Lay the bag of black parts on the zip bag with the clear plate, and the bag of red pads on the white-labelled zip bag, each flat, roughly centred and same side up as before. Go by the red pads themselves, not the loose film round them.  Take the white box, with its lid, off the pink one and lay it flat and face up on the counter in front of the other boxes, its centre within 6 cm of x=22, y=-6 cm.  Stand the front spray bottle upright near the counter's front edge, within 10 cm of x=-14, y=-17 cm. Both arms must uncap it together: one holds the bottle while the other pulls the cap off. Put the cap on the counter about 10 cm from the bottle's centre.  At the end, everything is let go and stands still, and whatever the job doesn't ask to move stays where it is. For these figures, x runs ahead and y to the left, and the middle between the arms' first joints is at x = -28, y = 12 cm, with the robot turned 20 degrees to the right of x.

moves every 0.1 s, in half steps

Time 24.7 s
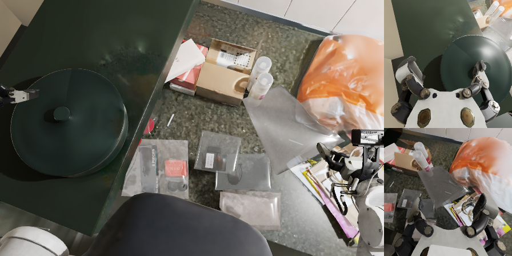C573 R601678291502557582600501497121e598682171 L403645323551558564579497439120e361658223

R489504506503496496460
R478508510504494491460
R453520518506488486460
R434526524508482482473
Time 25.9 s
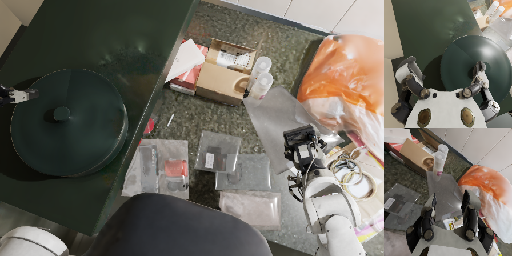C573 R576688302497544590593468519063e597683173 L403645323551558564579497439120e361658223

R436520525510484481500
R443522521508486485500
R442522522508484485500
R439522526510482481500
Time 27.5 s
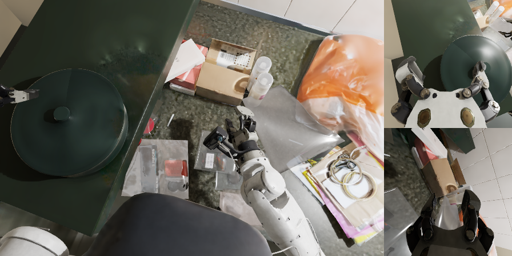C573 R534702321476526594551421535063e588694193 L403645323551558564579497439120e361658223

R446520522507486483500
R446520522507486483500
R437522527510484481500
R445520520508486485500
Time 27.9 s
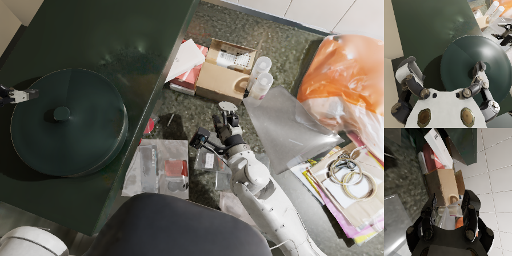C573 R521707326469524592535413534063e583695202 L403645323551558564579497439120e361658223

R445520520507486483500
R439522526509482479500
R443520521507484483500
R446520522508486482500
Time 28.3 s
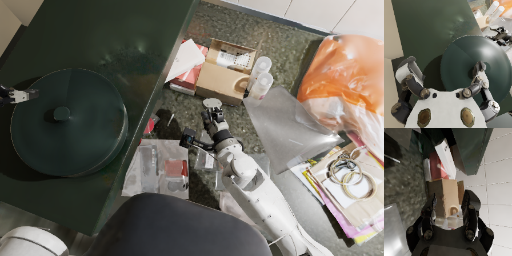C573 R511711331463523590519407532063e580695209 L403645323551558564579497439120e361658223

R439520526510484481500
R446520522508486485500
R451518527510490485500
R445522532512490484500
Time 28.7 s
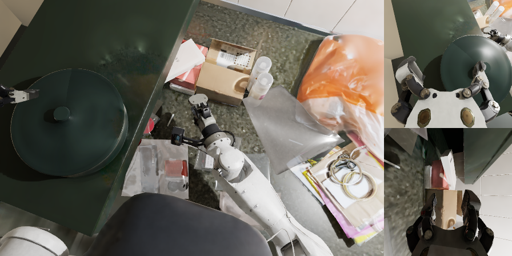C573 R500715336458521588506403526063e574694217 L403645323551558564579497439120e361658223

R444522530510490485500
R453518530510494490500
R462516530510496493500
R465518523508496493500
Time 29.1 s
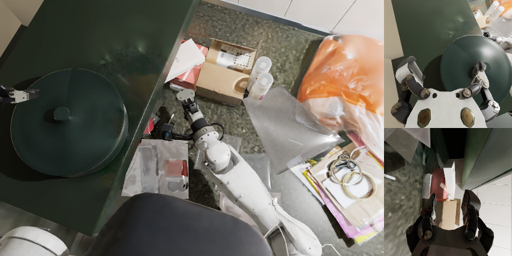C573 R492718341456518588499402519063e567694223 L403645323551558564579497439120e361658223

R472514520506498494500
R477510517504498495500
R482506512
R487504509504498498500
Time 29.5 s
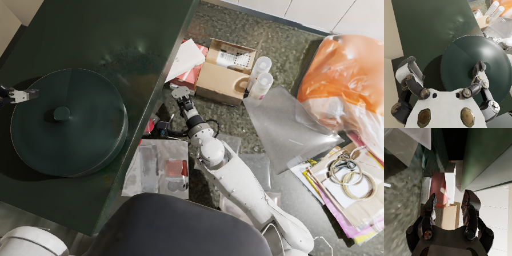C573 R488720345455516588496401516063e562693227 L403645323551558564579497439120e361658223

R486504508
R486506508504500498500
R486504508505500497500
R486506508
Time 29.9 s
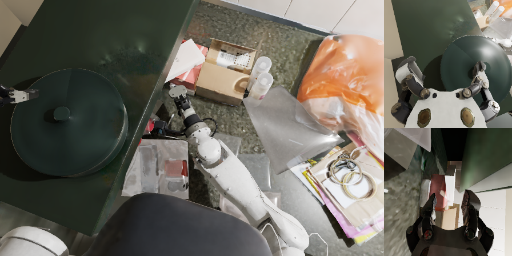C573 R486721346455514588495401513063e560693228 L403645323551558564579497439120e361658223

R490504507
R493502504
R496500500
R496500497
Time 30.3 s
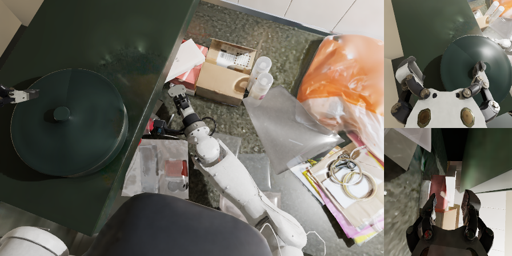C573 R486721348456514589495401513063e558693229 L403645323551558564579497439120e361658223

R496498497
R495500498
R497500499
hold
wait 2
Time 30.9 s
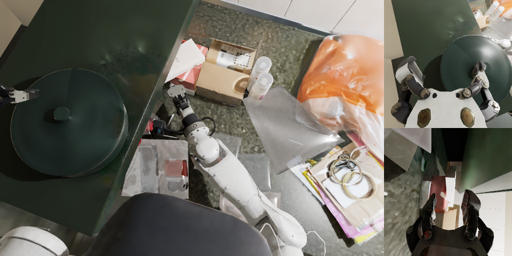C573 R485721347455514588494401513063e557692230 L403645323551558564579497439120e361658223

R486502525502498499489
R475504546502498499489
R472502549499500498493
R486502528
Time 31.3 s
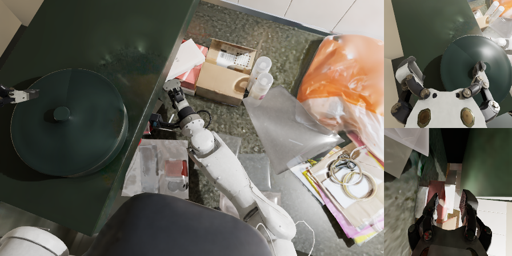C573 R480722354454514588493401512053e550689235 L403645323551558564579497439120e361658223

R490500524
R491502525
R486500525
R492498523
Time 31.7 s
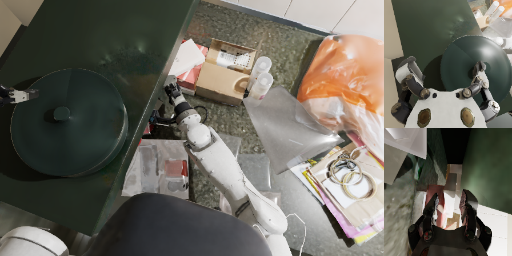C573 R478722358454514588493401512053e545687238 L403645323551558564579497439120e361658223

R497500520
R498498517
R497500515
R496498514
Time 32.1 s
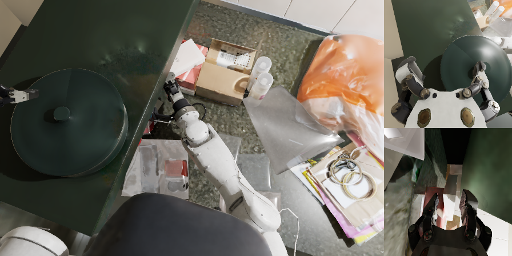C573 R476723361454514588493401512053e540684240 L403645323551558564579497439120e361658223

R497498515
R498498513
R501498506
R504498503
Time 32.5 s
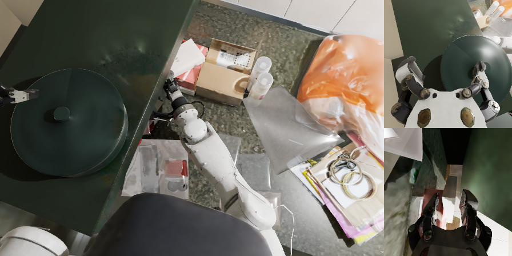C573 R475723362454514588493401512053e537682242 L403645323551558564579497439120e361658223

R504498503
R505500502
R505500502
R504502503
R503502501
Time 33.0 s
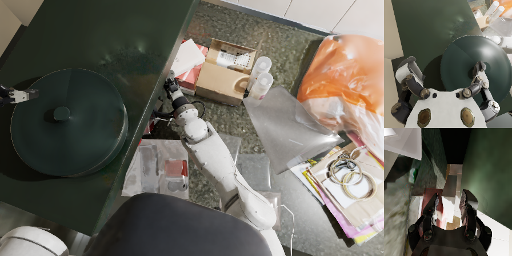C573 R476723363455514588493401512053e537682242 L403645323551558564579497439120e361658223

hold
hold
hold
hold
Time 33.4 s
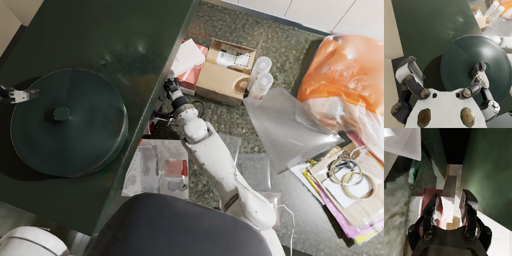C573 R476722363455514588493401512053e537682242 L403645323551558564579497439120e361658223

R500500500502500499460
R500500500502500499460
R500502500500500500460
R497500499500498500470
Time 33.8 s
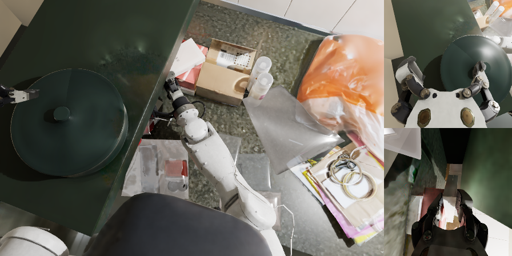C573 R476723363455514588493401512031e537682242 L403645323551558564579497439120e361658223

R497500499500500500470
R497498499500500500470
hold
hold
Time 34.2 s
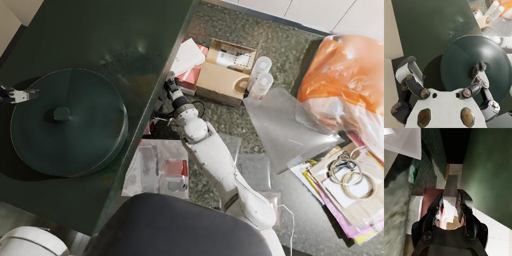C573 R476723363455514588493401512031e537682241 L403645323551558564579497439120e361658223

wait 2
R498492492507500505490
R497486486513500507490
R490486469515494508490
R483484457518490508490
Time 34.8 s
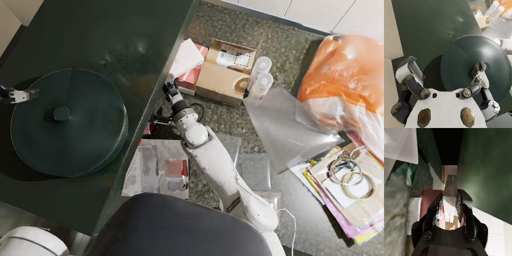C573 R475720359453504588498400503031e539685239 L403645323551558564579497439120e361658223

R474490444510482506490
R468498433504476503490
R473496442503478501490
R473498442502478499490
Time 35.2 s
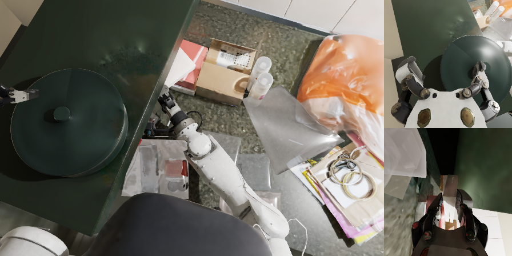C573 R469719347440500580500400500031e548690234 L403645323551558564579497439120e361658223

R469498437502476499490
R469498437500476500490
R472498436500478500490
R475496432501480502490
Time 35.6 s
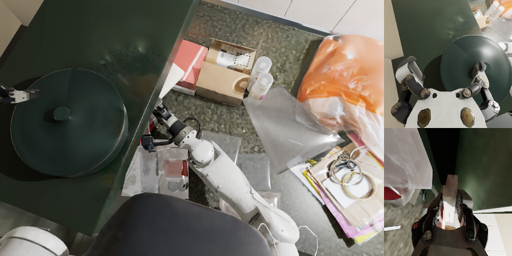C573 R464719334428500569500400500031e554693230 L403645323551558564579497439120e361658223

R481498447501484502490
R498500458500502500490
R514496463502518499490
R521496459500528500490
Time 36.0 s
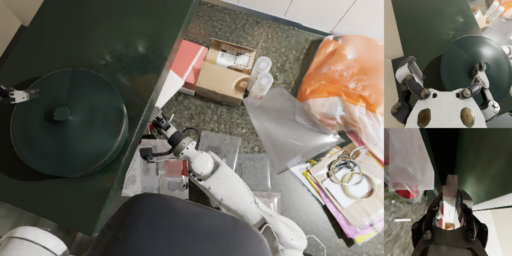C573 R465719326432500573499400500031e559696225 L403645323551558564579497439120e361658223

R525496462500532500490
R526494463501534502490
R528496464501536502490
R528496464499536503490
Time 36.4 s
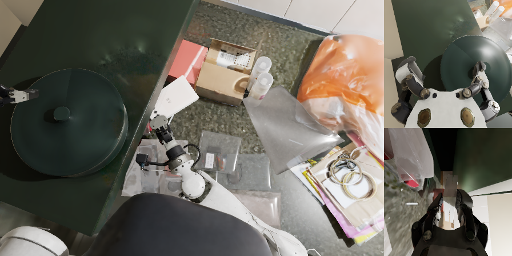C573 R471718320453500588500400499031e560701215 L403645323551558564579497439120e361658223

R527496465499534503490
R529498469498534501490
R528498471498536501490
R531502486494534501490e480506493
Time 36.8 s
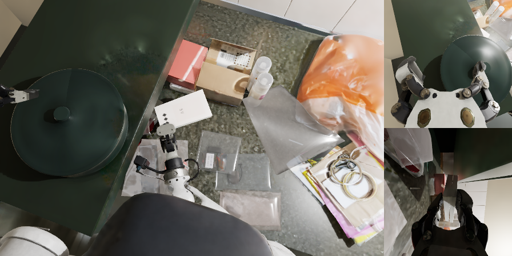C573 R479719315478502598500400502031e556704209 L403645323551558564579497439120e361658223

R536508499488532502490e481502503
R543510513487530500490
R545510521485530501490
R554516525483534502490
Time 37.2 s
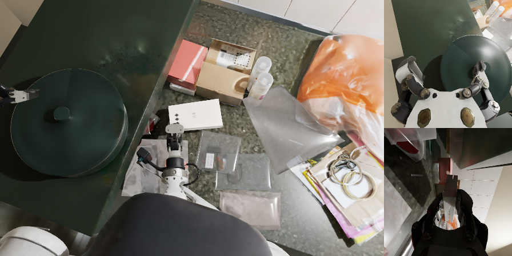C573 R486722316497511599501401511031e553704209 L403645323551558564579497439120e361658223

R557516526481534503490
R554516523481534503490
R554516525483534502490
R551520527482532501490
